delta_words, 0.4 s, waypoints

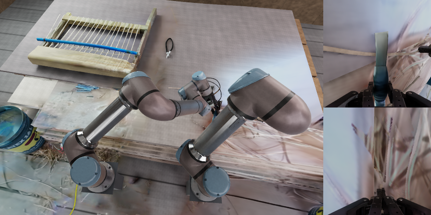R 558 1038 519, -7 100 1, -25 -1 -97, 2. L 383 1054 526, 50 75 -43, 69 -65 -34, 31. Camera 1107, 1 88 47, 100 -1 0

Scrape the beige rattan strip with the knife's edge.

R right 51 up 22 near 44 tipaway 0 close 2 L down 1 tipaway 0 close 31
